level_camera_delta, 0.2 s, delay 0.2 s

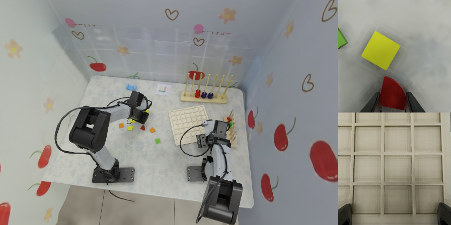R 190 895 357, -11 86 49, 98 1 20, 79. L -158 898 484, 17 93 32, 88 0 -47, 24. Camera 914, -1 87 50, 100 1 0

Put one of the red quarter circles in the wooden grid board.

R499510490494502502501 L503471508507507498495
